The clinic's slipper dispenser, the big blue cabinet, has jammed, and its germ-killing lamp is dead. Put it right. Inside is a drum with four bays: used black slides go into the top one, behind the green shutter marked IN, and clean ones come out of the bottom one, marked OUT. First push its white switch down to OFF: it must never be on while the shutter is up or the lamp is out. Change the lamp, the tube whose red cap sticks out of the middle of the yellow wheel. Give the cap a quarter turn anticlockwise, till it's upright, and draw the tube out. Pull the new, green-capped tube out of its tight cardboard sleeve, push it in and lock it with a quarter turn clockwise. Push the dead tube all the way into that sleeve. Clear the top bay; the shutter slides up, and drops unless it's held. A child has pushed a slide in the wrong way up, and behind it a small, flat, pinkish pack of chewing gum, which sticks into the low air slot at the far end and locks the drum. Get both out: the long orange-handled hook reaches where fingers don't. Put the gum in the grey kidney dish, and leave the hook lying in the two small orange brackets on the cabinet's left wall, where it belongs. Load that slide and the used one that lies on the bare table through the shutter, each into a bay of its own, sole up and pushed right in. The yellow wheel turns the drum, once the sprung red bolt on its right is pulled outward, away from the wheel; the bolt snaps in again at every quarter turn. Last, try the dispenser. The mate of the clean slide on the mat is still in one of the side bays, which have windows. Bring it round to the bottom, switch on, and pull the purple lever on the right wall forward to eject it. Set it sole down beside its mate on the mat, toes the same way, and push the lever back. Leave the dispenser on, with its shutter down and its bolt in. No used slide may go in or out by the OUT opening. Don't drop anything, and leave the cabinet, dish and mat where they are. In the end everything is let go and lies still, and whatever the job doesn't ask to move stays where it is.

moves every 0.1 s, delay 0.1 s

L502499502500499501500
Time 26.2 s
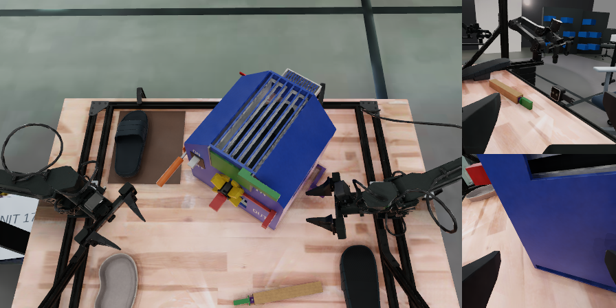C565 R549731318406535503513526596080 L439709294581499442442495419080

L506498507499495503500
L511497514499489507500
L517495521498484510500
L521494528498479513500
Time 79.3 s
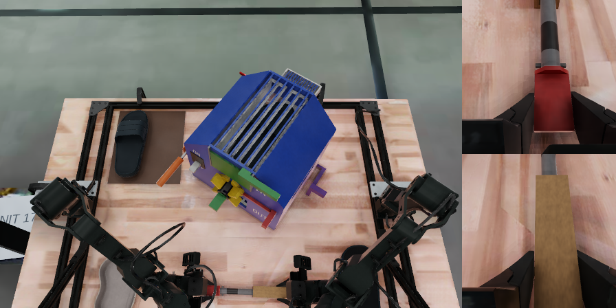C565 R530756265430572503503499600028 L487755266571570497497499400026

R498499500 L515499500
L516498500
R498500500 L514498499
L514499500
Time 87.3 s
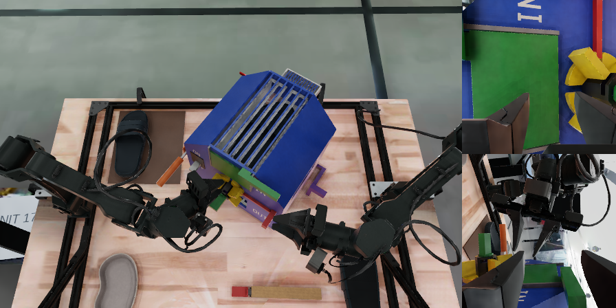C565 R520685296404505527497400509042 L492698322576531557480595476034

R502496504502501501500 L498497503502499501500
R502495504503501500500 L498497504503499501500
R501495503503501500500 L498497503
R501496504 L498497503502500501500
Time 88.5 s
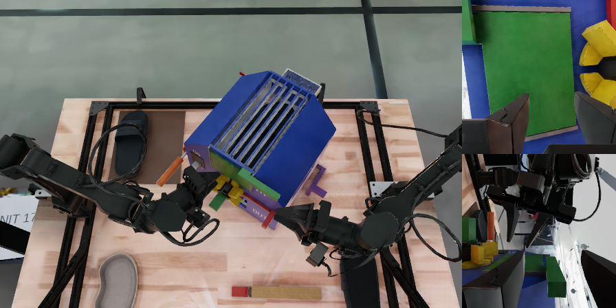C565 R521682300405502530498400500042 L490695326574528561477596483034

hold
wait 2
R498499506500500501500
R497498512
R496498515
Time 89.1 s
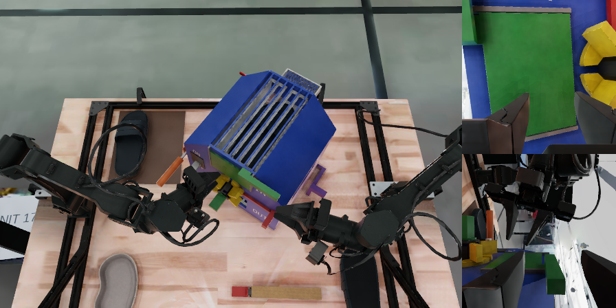C565 R521681302405501531499400500042 L490695326574528561478596483034

R496498514
R496499514500499501500
R496499514
R496499514
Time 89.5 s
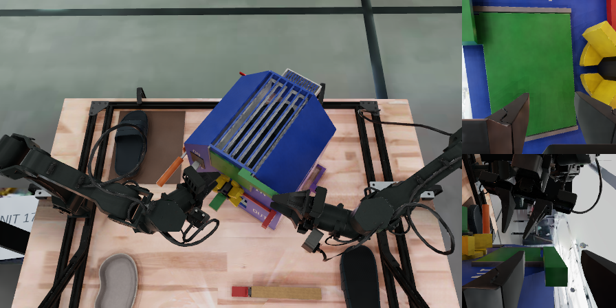C565 R519681308405500530500400501042 L490695326574528561478596483034

R497498510
R499499504500499500465
R500499500500499500465
R500500500500500500477
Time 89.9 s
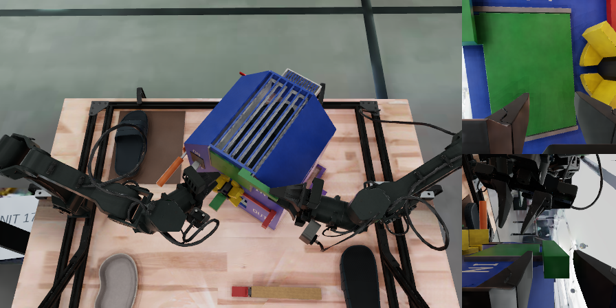C565 R518681310404500529500400501016 L490695326574528561478596483034

R500500500500500500492
R500500500500500500492
R500500500500500500492
R500486500
R500472500
R501464500
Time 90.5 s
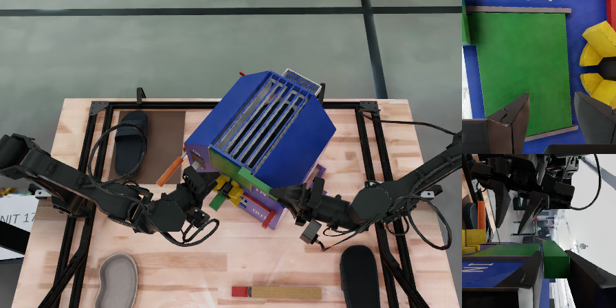C565 R518676311404501530500400500016 L490695326574528561478596483034

R501465500
R500465500
R500464500
R501478500
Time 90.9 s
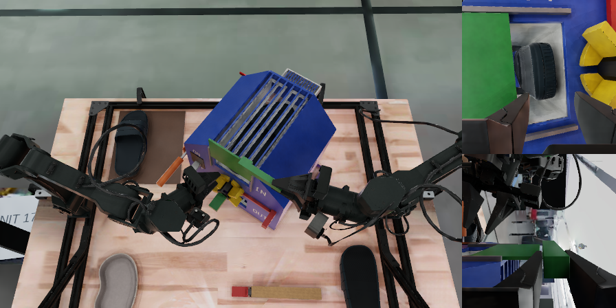C565 R518662310404501529500400500016 L490695326574528561478596483034

R500493500
R500500500
hold
L505501502
L511504505
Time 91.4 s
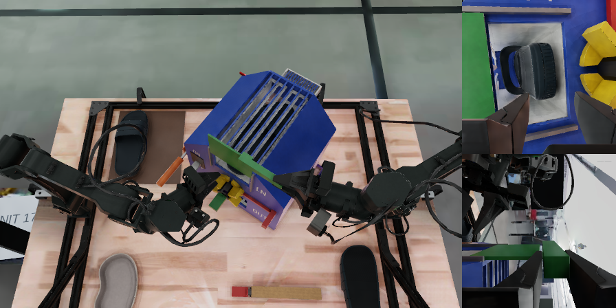C565 R518660310404501529500400500016 L490695326574528561478596483034

L514504506
L512504505501499500500
L510502505
L508500507
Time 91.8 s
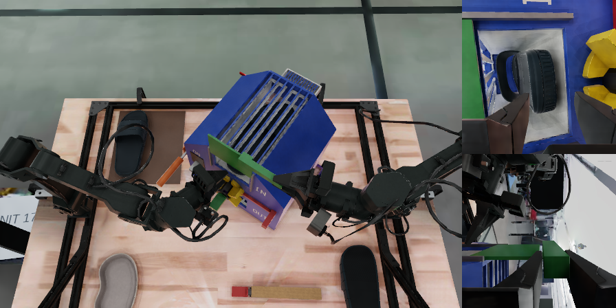C565 R518660310404501529500400500016 L495697328574528562478596483034

L508500508
L508500507
L509500507
L509500508
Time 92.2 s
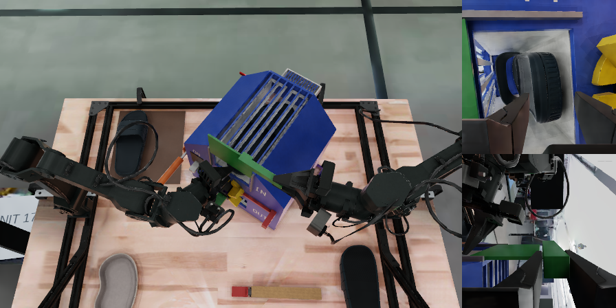C565 R518660310404501529500400500016 L498697331574528562478596483034

L508501509
L507500508
L506499508
L506499509
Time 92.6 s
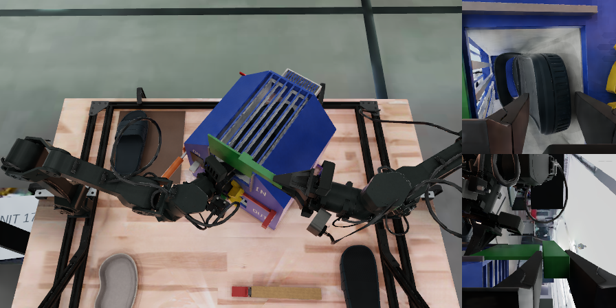C565 R518660310404501529500400500016 L501697334574528562478596483034

L504500506501500499473
L502500502501501499473
L500499500500501500484
L500499500500500500488
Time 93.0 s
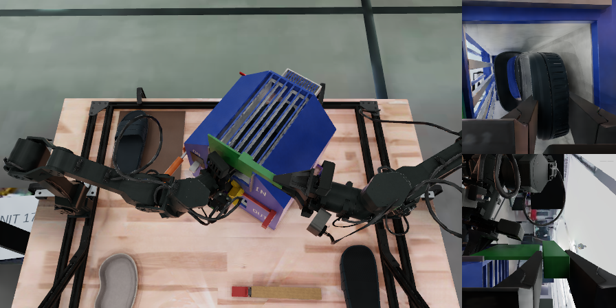C565 R518660310404501529500400500016 L502697336574527562478596484020

L500499500500500500488
L500499501500500500488
L497501495500500499490
L493500491
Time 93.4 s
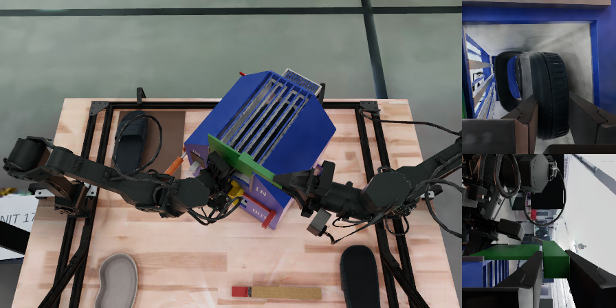C565 R518660310404501529500400500016 L502697335574527561478596483020

L491501488501500498490
L491501488501500497490
L491501488502500497490
L491500488502500498490
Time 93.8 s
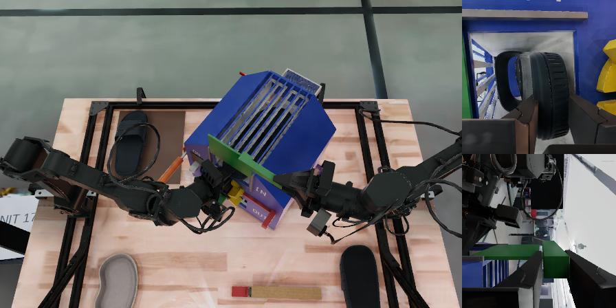C565 R518660310404501529500400500016 L498698330575524561482597485019

L491499489501499498490
L491499489501499497490
L491500489501500497490
L491500488
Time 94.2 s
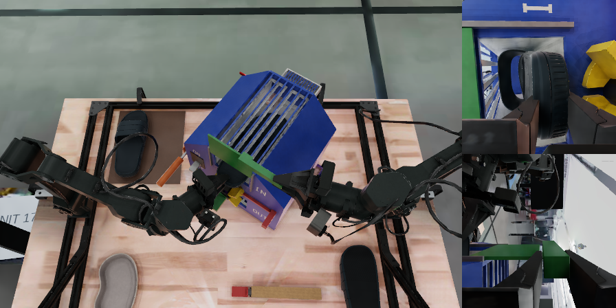C565 R518660310404501529500400500016 L495698326576520562485598487018

L491500488501500498490
L491500488
L491501489
L491499488500500498490
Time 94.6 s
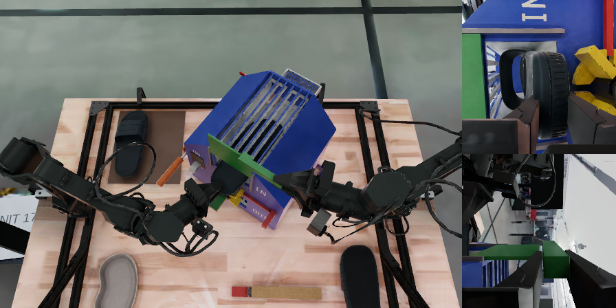C565 R518660310404501529500400500016 L491698321576518562487598488018

L491499488501500497490
L491500489
L491500489
L491499489
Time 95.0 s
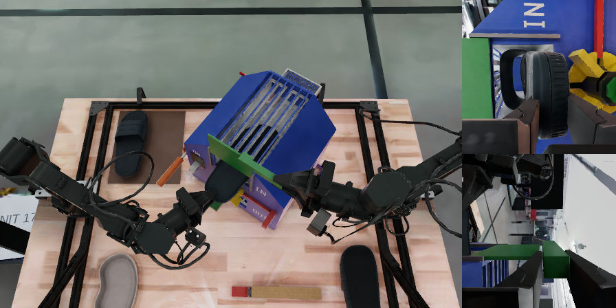C565 R518660310404501529500400500016 L488698316577515562489599489018

L491499488
L491500488
L491499488
L491499489
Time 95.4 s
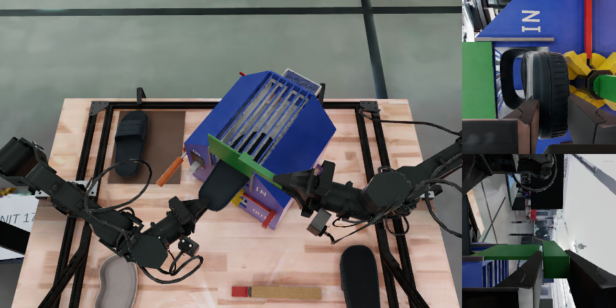C565 R518660310404501529500400500016 L484698311577515562489599490018

L491498488
L492498489
L490500490499502500490
L488500491500503500490
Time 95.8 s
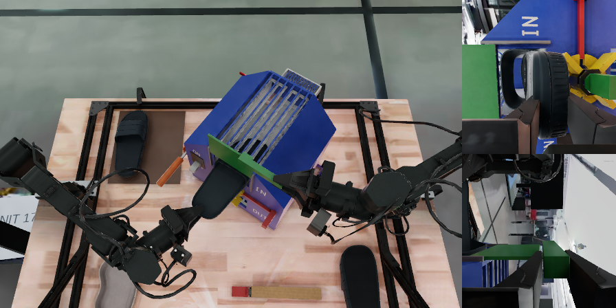C565 R518660310404501529500400500016 L480698307578515561489599489018

L487500493500503500490
L488499493500503500490
L488500493500504500490
L487500493500504499490
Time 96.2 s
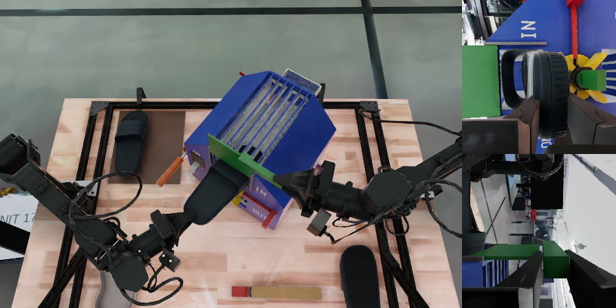C565 R518660310404501529500400500016 L475698303581515557489599490018

L487500492500504500490
L489499493
L488499495500503500490
L486499496500504499490
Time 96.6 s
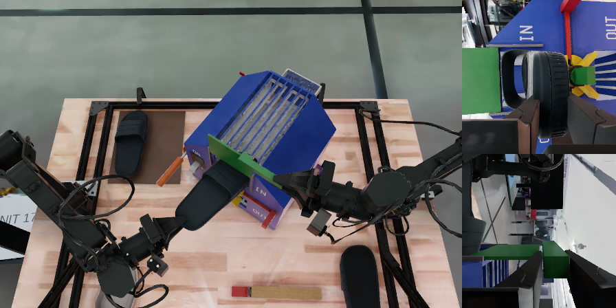C565 R518660310404501529500400500016 L470698301583516553488599490018

L485500497500505500490
L486499497500505500490
L486500497500505500490
L486501497500505500490
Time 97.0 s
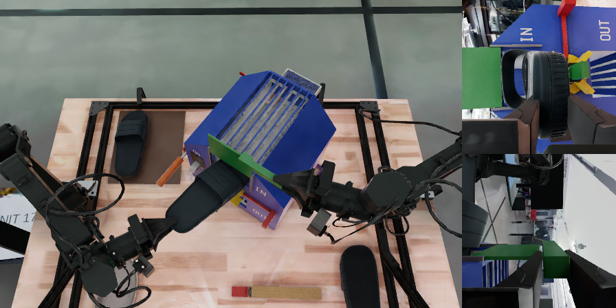C565 R518660310404501529500400500016 L465698299587515547488599491018

L485500497500505500490
L487500498500504500490
L487500499500504500490
L486500500500504500490
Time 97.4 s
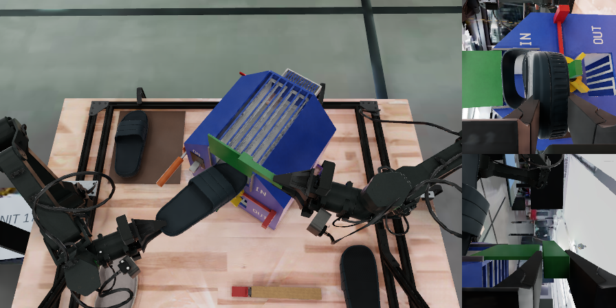C565 R518660310404501529500400500016 L459698298590515541487599492018

L485499500500505499490
L485500501500505500490
L485500501500505500490
L486499501500504500490
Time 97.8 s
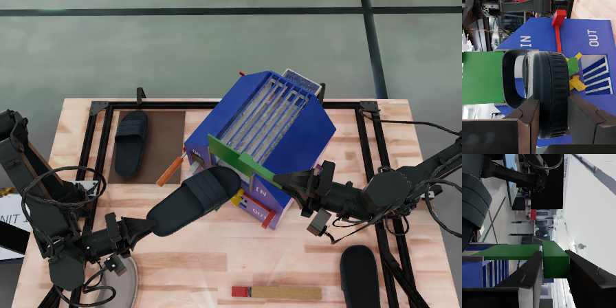C565 R518660310404501529500400500016 L453698298592516535486599493018

L486500501500505500490
L485500500500505500490
L480487503500507500490
L474473505500510500490
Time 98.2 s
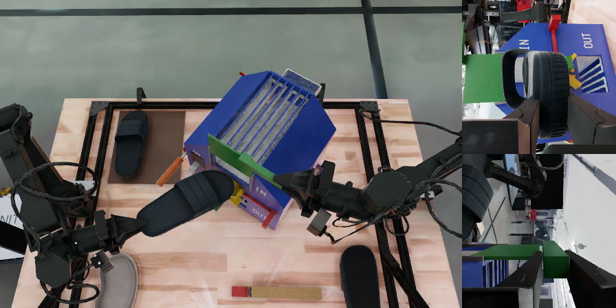C565 R518660310404500529500400500016 L447696299595516527485599494018

L481455508500510499490
L490446510500507499490
L494441510500506500490
L494441509500506500490
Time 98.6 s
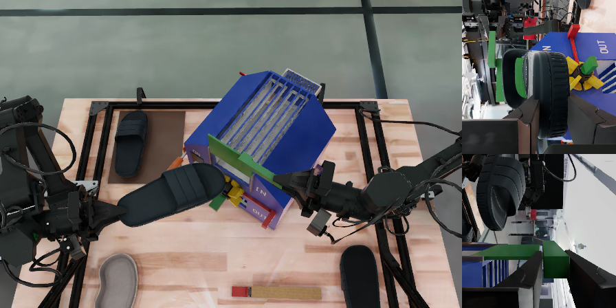C565 R518660310404501529500400500016 L441676302598515516486599495018

L495444510501506500490
L496443510500506500490
L504449518500507500490
L512455525501507499490
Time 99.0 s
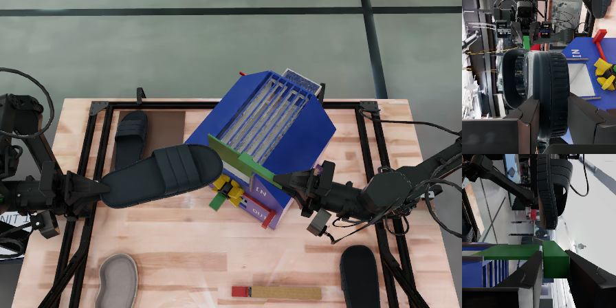C565 R518660310404501529500400500016 L440654307598515509485599495018

L520463528502507499490
L514477520501504499490
L515481520501504499490
L511484516501503499490
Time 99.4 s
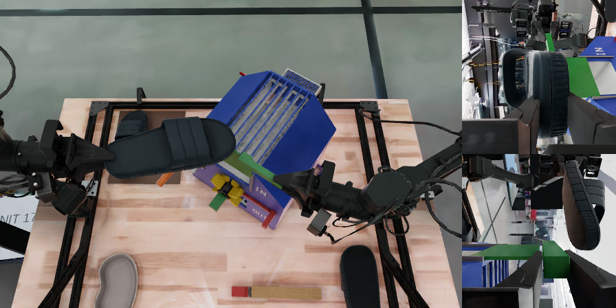C565 R518660310404501529500400500016 L447643318599514504486599496018

L517478523501505499490
L523471529501506499490
L517480523500504500490
L506493505501503500490
